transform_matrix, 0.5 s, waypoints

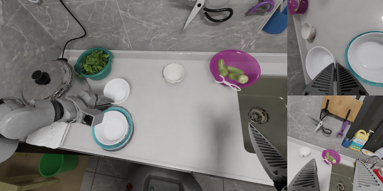R 455 -242 369, 92 -8 -37, 6 -93 35, 118. L 546 260 156, 48 -22 -85, -81 27 -52, 4. Camera 357 1 694, 39 20 -90, 16 -98 -15
right matrix: 0.376 0.064 0.924 0.455 0.350 -0.933 -0.077 -0.242 0.858 0.353 -0.373 0.369; gripper: 0.118
left matrix: -0.348 -0.808 0.475 0.546 -0.936 0.271 -0.223 0.260 0.051 -0.523 -0.851 0.156; gripper: 0.004

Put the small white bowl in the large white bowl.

left matrix: -0.355 -0.812 0.463 0.484 -0.934 0.283 -0.219 0.273 0.047 -0.510 -0.859 0.154; gripper: 0.000
